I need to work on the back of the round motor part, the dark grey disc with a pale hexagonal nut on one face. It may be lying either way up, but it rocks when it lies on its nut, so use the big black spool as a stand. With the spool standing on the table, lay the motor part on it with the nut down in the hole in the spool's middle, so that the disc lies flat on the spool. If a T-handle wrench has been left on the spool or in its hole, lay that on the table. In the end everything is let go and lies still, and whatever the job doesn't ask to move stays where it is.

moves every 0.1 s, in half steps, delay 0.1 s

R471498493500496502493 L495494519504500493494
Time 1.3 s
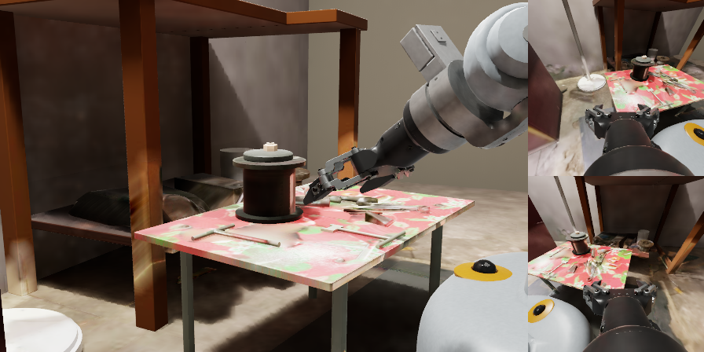C509 R620536551424558530537501593102e732496457 L522538424452558566580499560102e644504347

R442494483500492502493 L488488540510502484494
R423490478501488502495e507516562 L482480553515504483495e403472411
R444488484501492502500e513500553 L487486534509502490500e424448404
R445494480501490502493 L499504527502504486493e418436409
R436494477501490504493 L494494540509504482493
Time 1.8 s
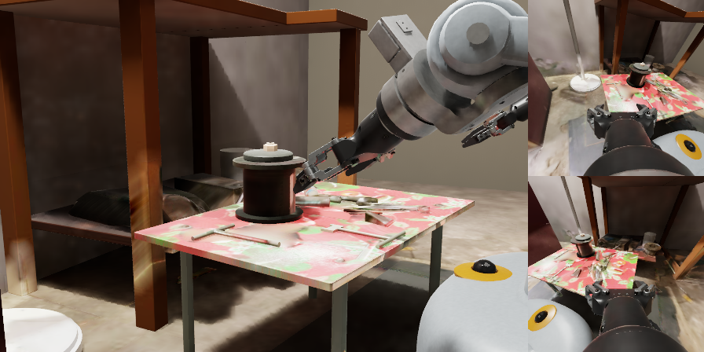C509 R609535548422557526532501595095e733499466 L519534433458556571579485559096e629501336

R424490476501488504494 L490492545509506482495
R446492484500492502500e498510557 L491498529505502489500e428464461
R446492486501492502493e500506564 L490496530505502489493e430474474
R437496480501490502493 L491492541508502484493
R424492474499488504495 L484486547511504482495
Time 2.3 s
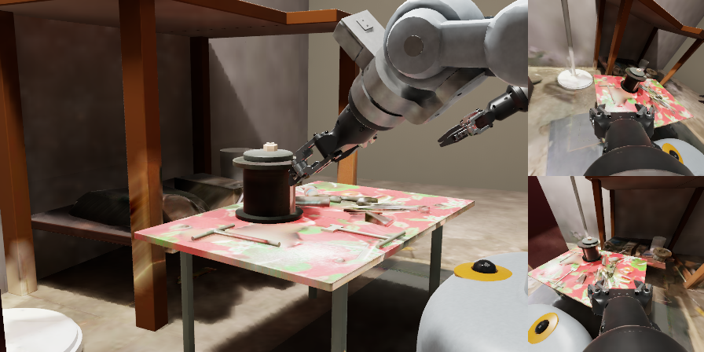C509 R594534544419555521525501597086e731503479 L517531443468556577577469555086e609492324

R446492484500492502500e485512558 L488492532507502487500e436478485
R448492487501492502492e487506567 L484494529507502489493
R439496480501490502492 L490492539510502484493
R425494477501490502494 L482486547511502482495e423484501
R446494486501492502500e483494580 L488490532507502489500e433462489
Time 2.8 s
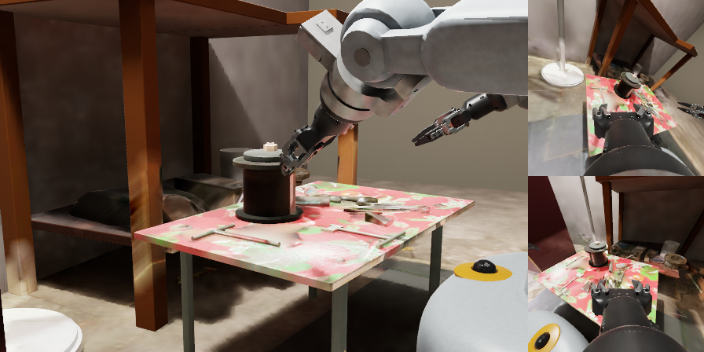C509 R579532539417553515518501598077e725508494 L514528453477552582573453550078e592491324

R449496483501490502493 L486494529504502491493
R439496482500490502493 L490494539508502484493
R427492479500490502495e453500593 L482486547513502483495e420466506
R450494487504492501500e470488577 L486492531509502488500e431448497
R448494485503492503493 L489498528505502489493
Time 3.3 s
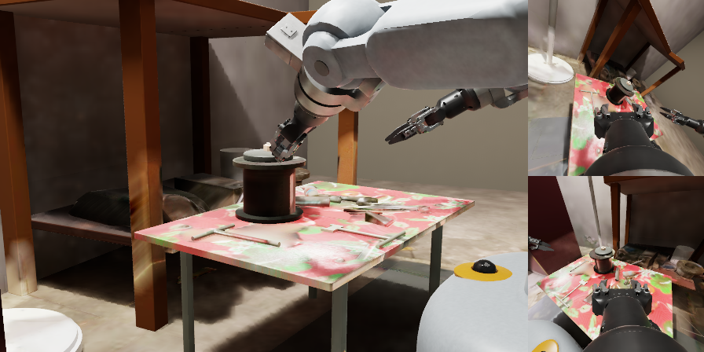C509 R564531535415552509511502599070e716509513 L511524463485546587567440544071e575484324

R437494482501490502493 L488492538508502484493
R424492481500490502494e434508564 L482484547511502482495e421456519
R448492487500494502500e456492559 L486490531507502489500e433442510
R450494487503492503492 L487498528505502489493
R439494482501490502493 L488494540510502484493
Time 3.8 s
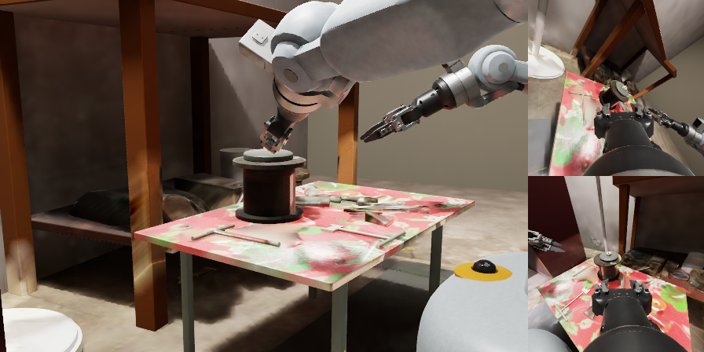C509 R551529531413550503504501600062e705510526 L508521472492541591560429538063e560475327

R424492481501490502495 L481484549513502483495e458520535
R446492486501492502500e450492543 L487488534507502487500e465500524
R448492487501492502493e452490541 L486490531507502489492
R441494487501492502493 L486488540510502486493
R436492484500492502494 L483486541510502484495e475528535
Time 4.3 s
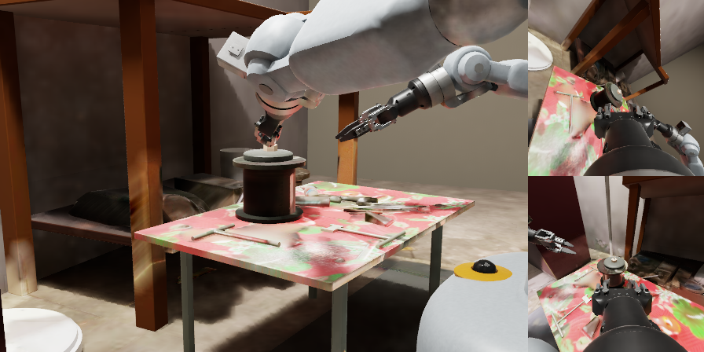C509 R536528527413548497497500600053e692510534 L506518482499534594550419530053e553480334

R446494484500492502500e448490532 L483486535509500488500e470504527
R470496494e474474539 L484492529507500489493
R491500502 L491494529507502489493
L490494524506502491495
Re501472527 L491494520504500493500e478488513
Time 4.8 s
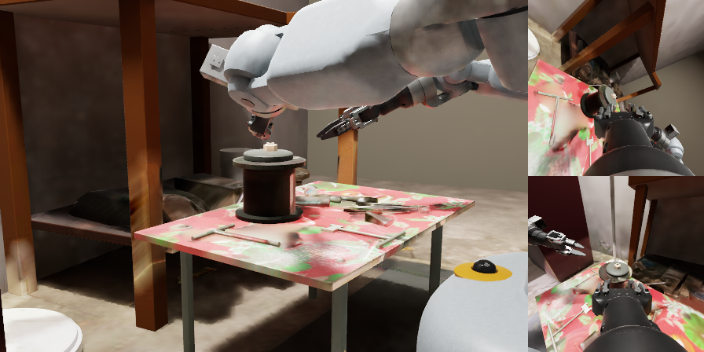C509 R528527525412547493493500600049e683508540 L503515490504527596541412523045e548486341

Re501464535 L494494515503500495500e475476508
R501502504 L495498511503500497500
L495500511
Re500474523 L495498511503500495500e485490509
Re499468529 L495496511503502495500e482484508
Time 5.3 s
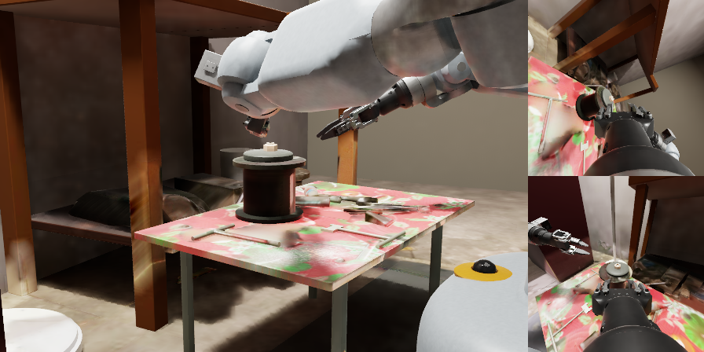C509 R528527524412547493493501600049e683504544 L502514494505523597537409520044e545485344

R501502504 L494500507
L497500505
hold
hold
hold
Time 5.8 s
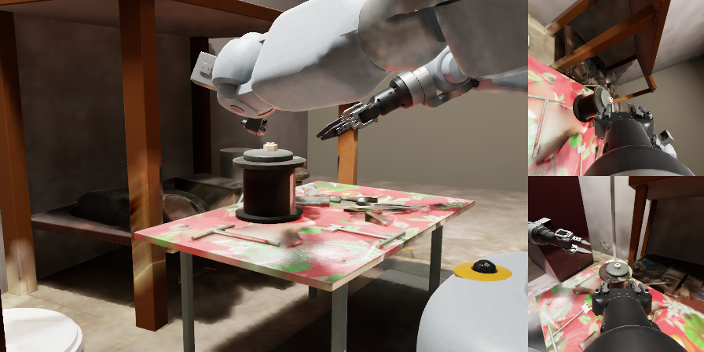C509 R528527525412547493493500600049e682500547 L501513495506522597536409519044e543483345

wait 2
R472504497
R441506495
R444504492
R444504494500502500500e441496512
R441508495e438488517
R442504491
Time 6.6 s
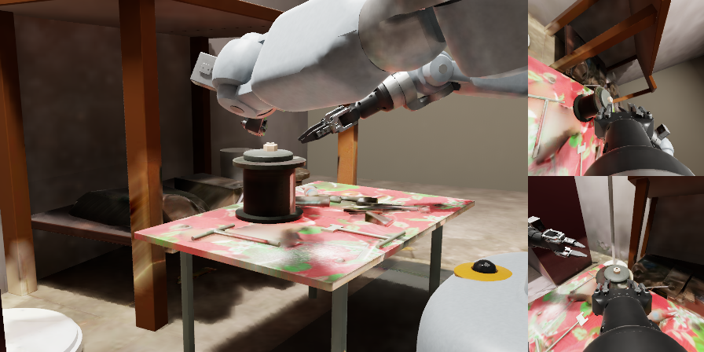C509 R517529524412548495494501600049e672502547 L501513495506522597536409519044e543484345

R452504494
R462504496
R470504496e467482514
R474504495e473476518
R482502497
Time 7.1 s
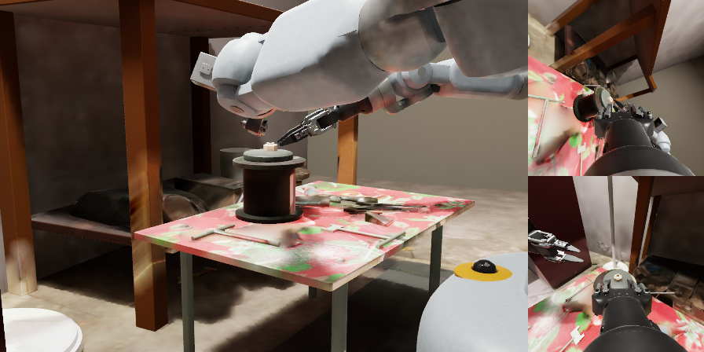C509 R507530523412547494494501600049e661501549 L501513495506522597536409519044e543484345

R486502498
R487502495
R487504495e484480514
R485504494e481476516
R488504499
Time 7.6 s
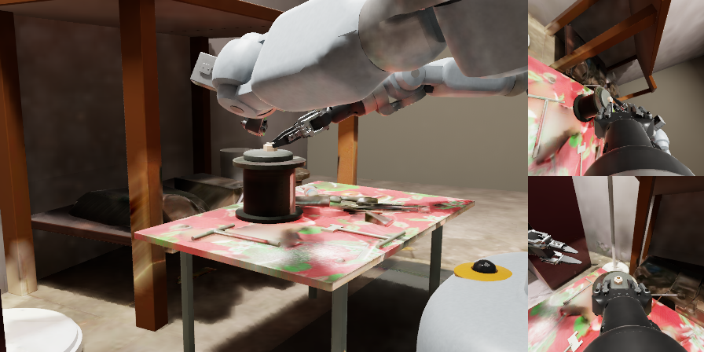C509 R503531523412547494494501600049e657498551 L501513495506522597536409519044e543484345

R490502499
R493500494500500500460
R497500495500500500460e497490505
R499500496500500500461e499490506
R500500500502500500475
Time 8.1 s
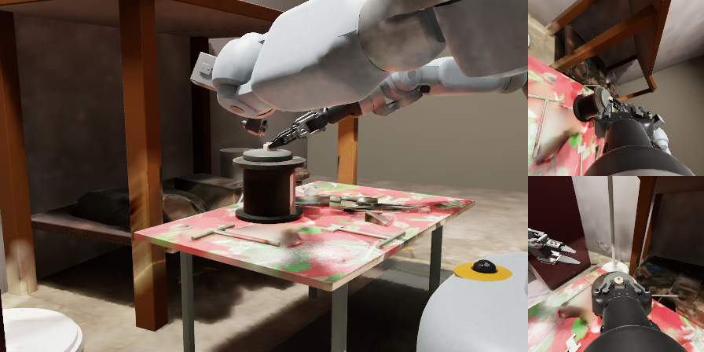C509 R502532523412548495494500600026e655496552 L501513495506522597536409519044e543484345

R500500500500500500475
R500500500500500500475
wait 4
R500480498500496502490
R500462498499494506490
R498454500494486515490
R495450497490480522490
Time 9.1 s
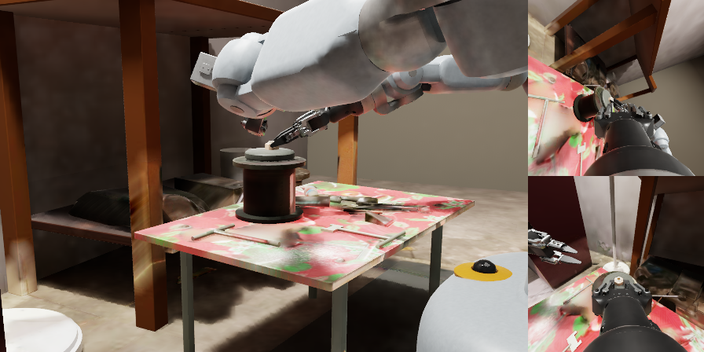C509 R503531523413548493492501600026e656494553 L501513495506522597536409519044e543484345

R498464508492478525490
R498472510492478525490
R500478506490476524490
R501482504490476524490
R500480508490476524490
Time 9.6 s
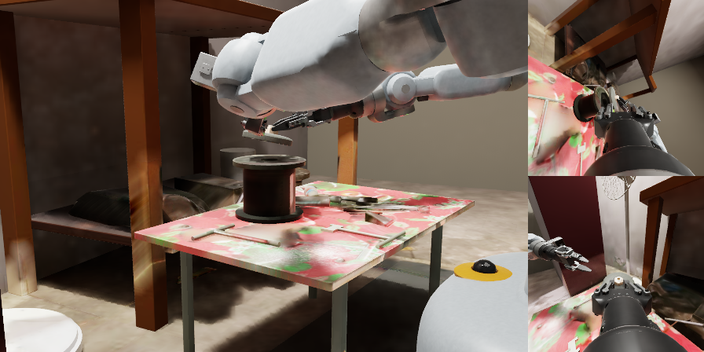C509 R503522521409525467468506594026e661492555 L501513495506522597536409519044e543484345

R499480506488476524490
R495474503487476526490
R495472505487476526490
R494482507492488516490
R489486510498500508490
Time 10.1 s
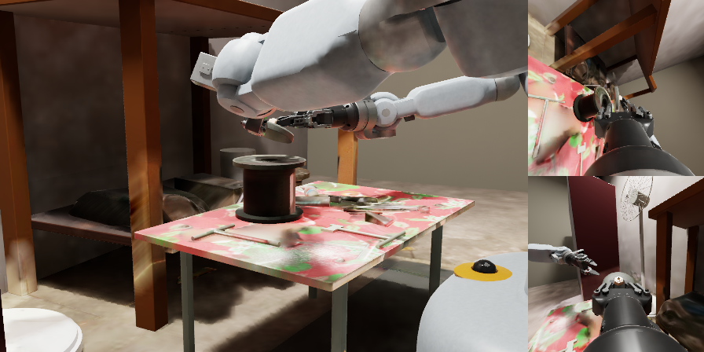C509 R504519520416504446447507584026e656495553 L501513495506522597536409519044e543484345

R493484502
R495484497
R495484497
R497484495
R497484495
R497488497
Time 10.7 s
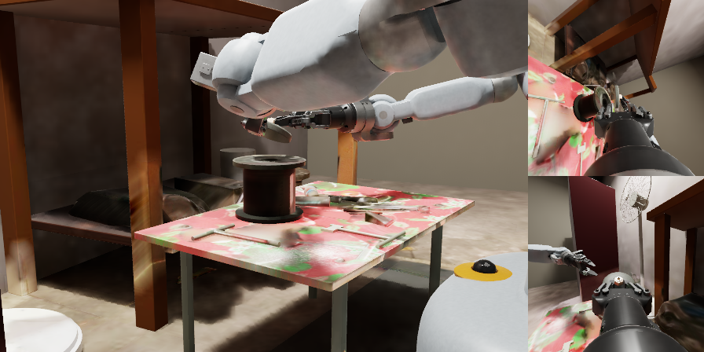C509 R503518522415503447447506585026e655496552 L501513495506522597536409519044e543484345

R497490497
R497490497
R499488498
R499490498
R499492498
R499492498
R499492498
R499492498
R499494498
R499494498
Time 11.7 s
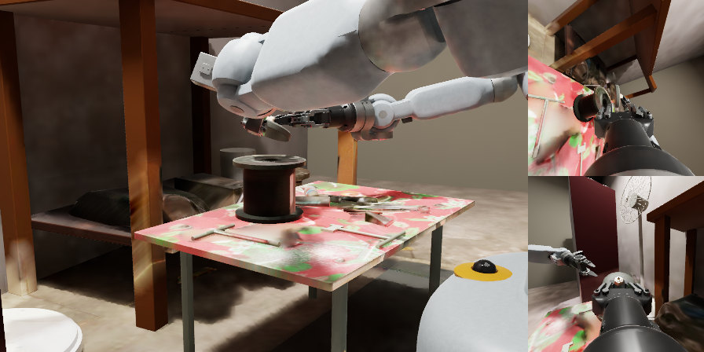C509 R503518521415502447447506585026e655496552 L501513495506522597536409519044e543484345

R500496498
hold
hold
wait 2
L497504526
L496510548
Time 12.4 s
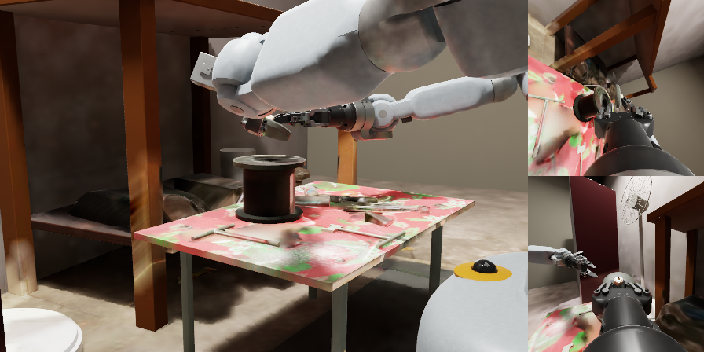C509 R503517521416501446447506584026e655496552 L501514496506523597536409519044e542484346

L499506545
L495506536e481502526
L494506531e479494524
L498506531
L500504525
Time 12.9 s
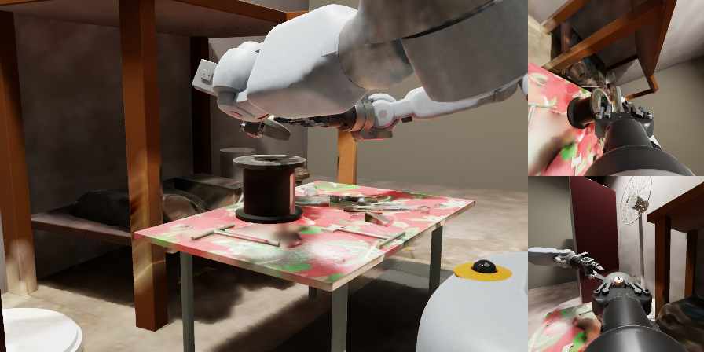C509 R503517521416501446447506584026e655496552 L500516506506522597536409519044e539488353

L498502516
L497502512e488488507
L497504512e486482507
L499504510
L499504510
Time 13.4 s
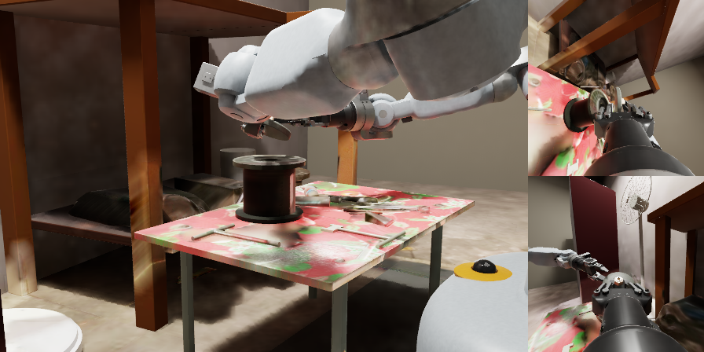C509 R503517521416501446447506584026e655496552 L500516510506522597536409519044e536488357

L501502513
L501502513
L500502506e489486503
L498500501500500502460e490482499
L499502498500500502460
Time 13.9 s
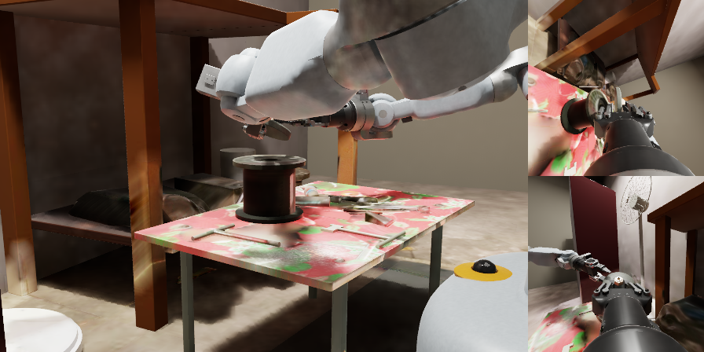C509 R503517521416501446447506584026e655496552 L501517513506522597536408518044e535488358

L498500500500500500468
L500500500500500500485
L500500500500500500485
L500500500500500500485
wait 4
R500502500500500498516
R500502500500500498516
R500500500500500500514
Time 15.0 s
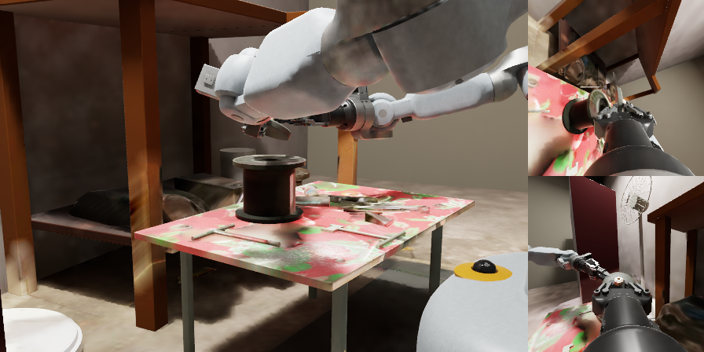C509 R503517521416502446447506584026e655496552 L500517512506523597536409519016e535486358

R502508500500500498505 L500488502
R502510499 L500488502
R502510499 L500490502
R502510499 L498492501
R527508515 L498492501
R552504532 L498494501
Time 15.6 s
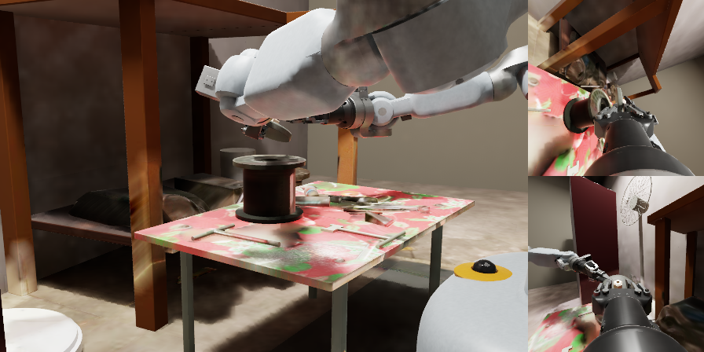C509 R503515521415501447447505584040e654495553 L501518512506523597536409520016e535486358

R542508527 L498494501
R543514524 L500494500
R554518522 L500494500e492484498
R561524536e548502498 Le490482498
R560532530500502494500e550504497 L502500500500504516490
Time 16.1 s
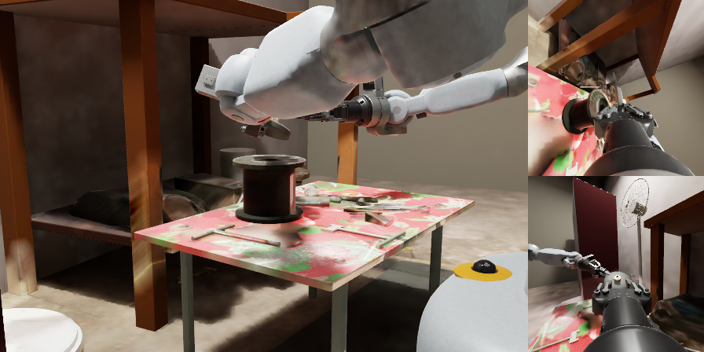C509 R515515529416501447447505584040e665492555 L500517512506523597536409519016e534485358

R561540526500504492500 L504502501503508530490
R549538517502502492500 L502500500502506523490
R543550503505508487500 L500502500502510540490
R541562492509514482500 L498502500504514565490
R535554484506508485500 L498500500503510544490
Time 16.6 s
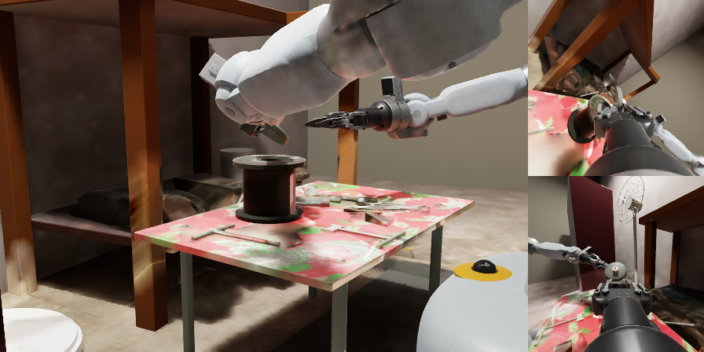C509 R525521536413506451451505587040e675491555 L501517512506523597558420515016e533484358

R533556477506508483500 L502500499503512550490
R532568481510514478500 L500500500505518576490
R533560477507510481500 L500500500504514557490
R533560476506510483500e532504488 L500498500503512559490
R536570480512514478500e535506486 L498500500506516580490
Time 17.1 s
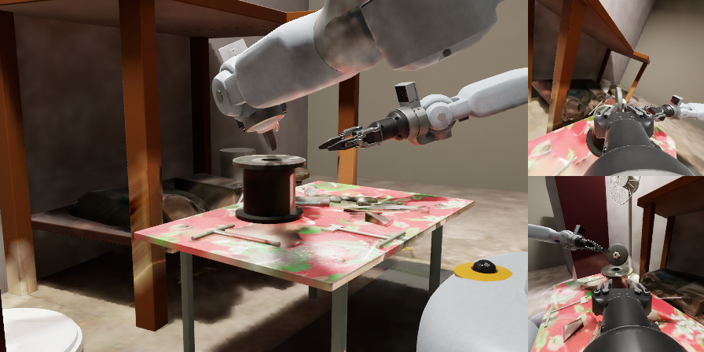C509 R532534533410522462462504592040e685488555 L501517512507522597592461502016e532482358

R532556479506510483500 L502498500505514559490e502504499
R528546478506508485500 L502500500503512550490e502506500
R526552486506510483500 L496498501504512555490
R528550480506508485500 L496496501505512551490
R523544481505506487500 L496498501504508542490
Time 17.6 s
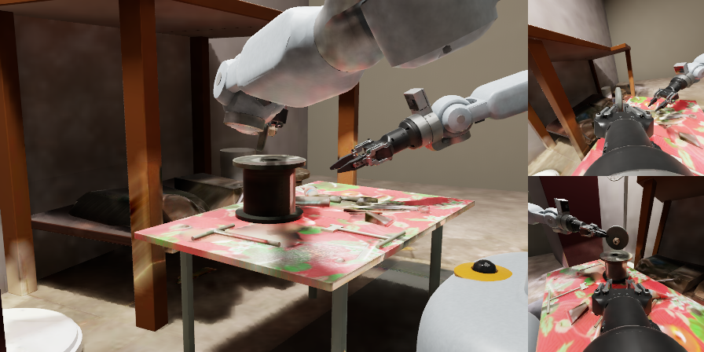C509 R538546531411538476474500597040e691488553 L501518512508523597597522487016e532481358

R518530488502504492500 L494498499506512564490
R511516490 L498496500508520591490
R507512496 L500496502508522597490
R507512496 L498494501508522595490e506512500
R507512496 L498494501509520585490e508516500
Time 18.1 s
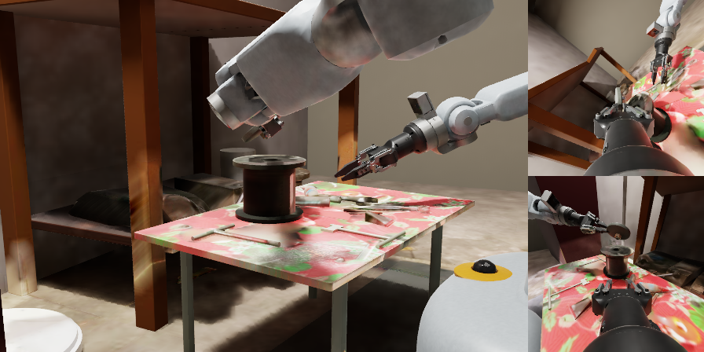C509 R539549530412541479476499597040e692489552 L501518512507523597562575477016e531480358

R507512496 L496492501509516577490
R507512496 L498492501507512560490
R507512496 L501490502507510545490
R505508497 L504500501505506522490
R502504499 L508508500
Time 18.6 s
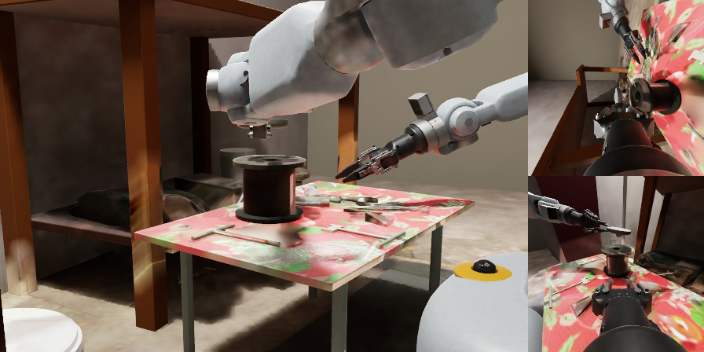C509 R540550529412542479476500597040e692489552 L500518512507524597499597476016e532482358

L509516498
L506508500
L502506500
L502504500
L504508499
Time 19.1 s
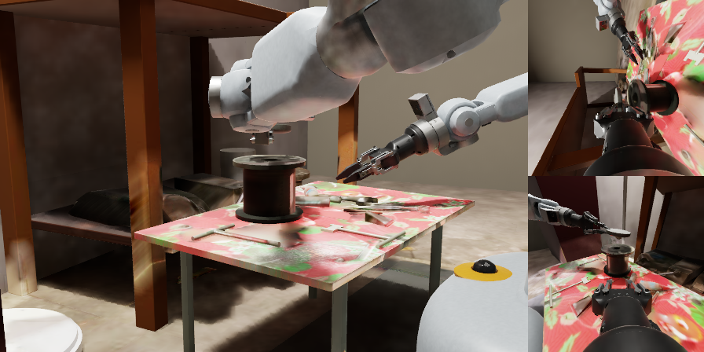C509 R540551529412542479476500597040e692489552 L501521512507524597498597476016e533482358

L506510500
L506508501
L504504501
hold
hold
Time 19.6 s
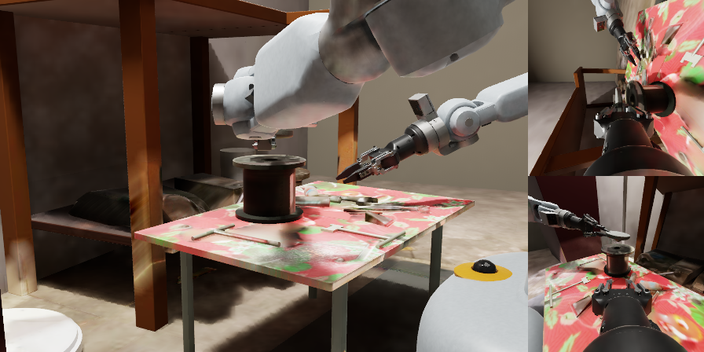C509 R540551529412542479476500597040e692489552 L503523511507524597498597476016e533483358

hold
hold
hold
hold
hold
hold
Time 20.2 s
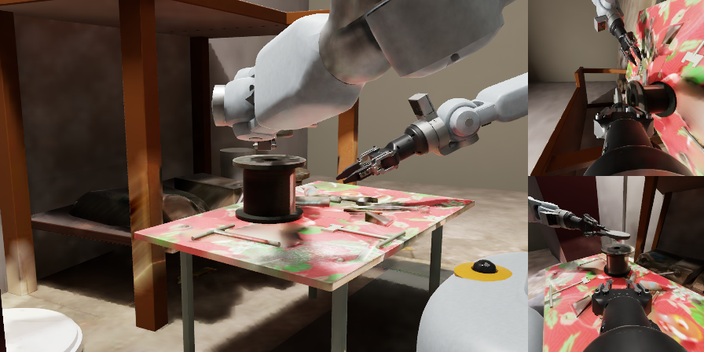C509 R540551529412542479476500597040e692489552 L503523511507523597498597477016e533483358

L507514498
L514526493
L512524495
L507516498
L502514500
L504520501
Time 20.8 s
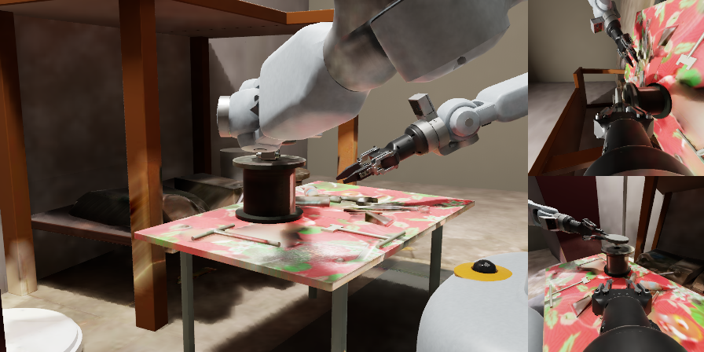C509 R540551529412542479476500597040e692489552 L504527511507523597498597478016e534484357

L502520500
L500516502
L500514502
L501512502
L503512503
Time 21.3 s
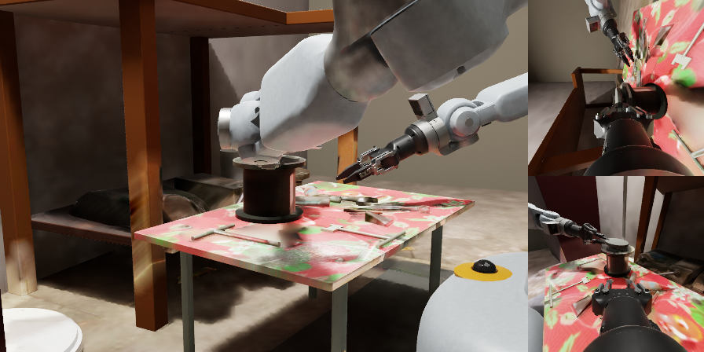C509 R540551529412542479476500597040e692489552 L504531511507523597498597477016e534486358

L503512503
L502514500
L500508500
hold
hold
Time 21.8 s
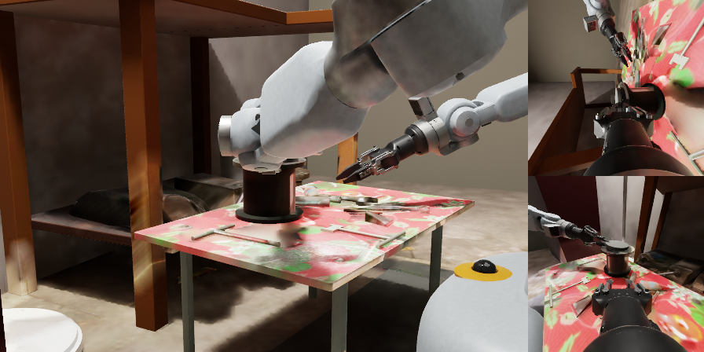C509 R540551529412542479476500597040e692489552 L504533511507523597498597478016e534487359

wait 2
L502500500490500499514
L502500500480500499509
L502496500485500502507
L500494500
L499502481
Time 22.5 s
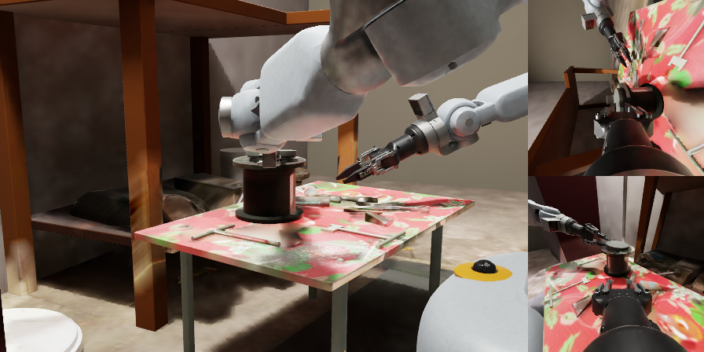C509 R540551529412542479476500597040e692489552 L504533511507531595498595469025e533485359

L497504462
L497502450
L497496448
L497468433
L496444418
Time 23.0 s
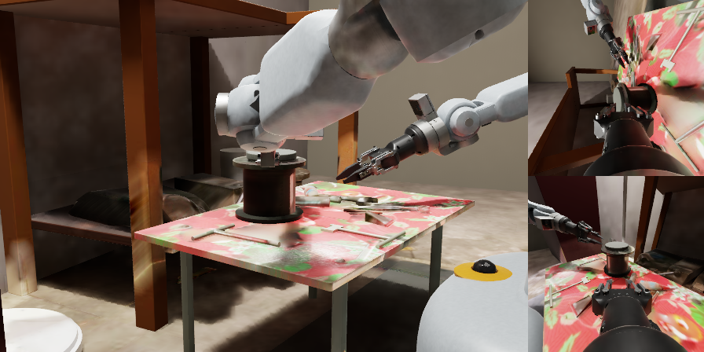C509 R540551529412542479476500597040e692489552 L504531503507530595498595470025e535480353

L496416429
L499406446
L503440474
L500482492
L504510499
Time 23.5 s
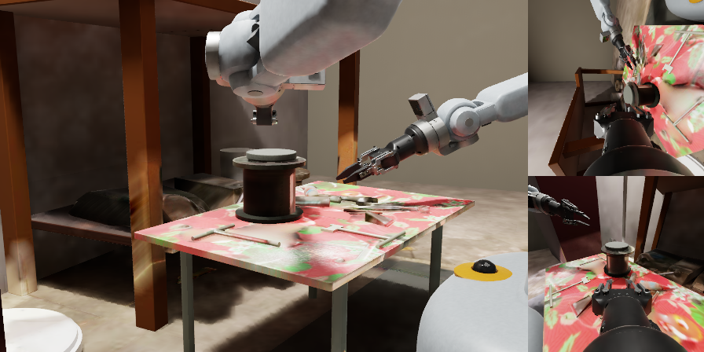C509 R540551529412542479476500597040e692489552 L502512489506530595498595470025e539465340

L502510499
L501510496
L501510496
L501510496
L501510496
L501510496
L500508498
L499504498
hold
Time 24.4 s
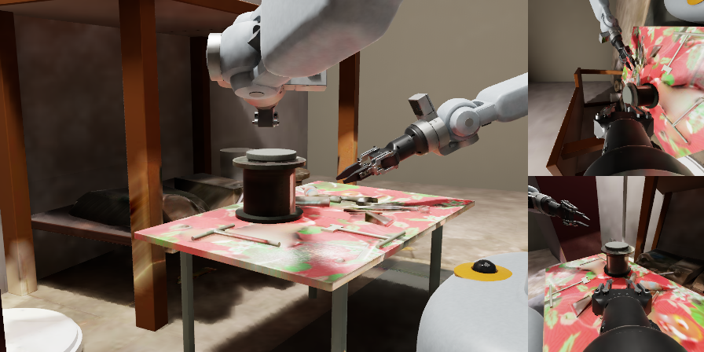C509 R540551529412542479476500597040e692489552 L503513489507531595498595469025e539465340

hold
hold
hold
hold
hold
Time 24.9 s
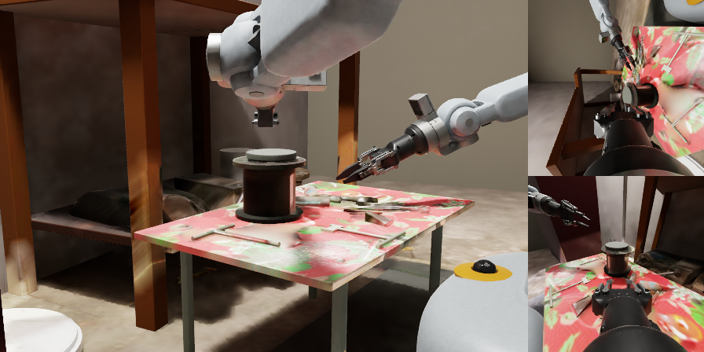C509 R540551529412542479476500597040e692489552 L503513489507531595498595469025e539465340

hold
hold
hold
hold
hold
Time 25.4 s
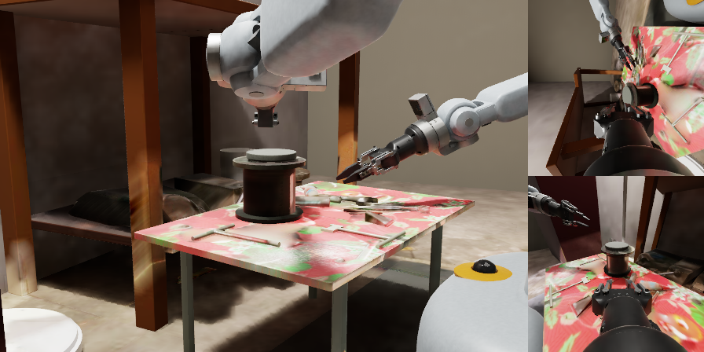C509 R540551529412542479476500597040e692489552 L503513489507531595498595469025e539465340

hold
hold
hold
hold
hold
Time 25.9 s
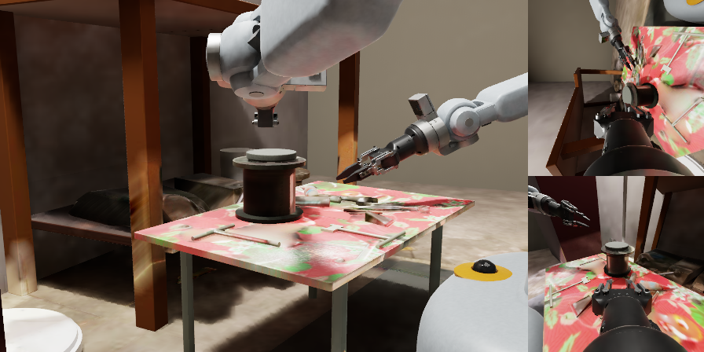C509 R540551529412542479476500597040e692489552 L503513489507531595498595469025e539465340

done
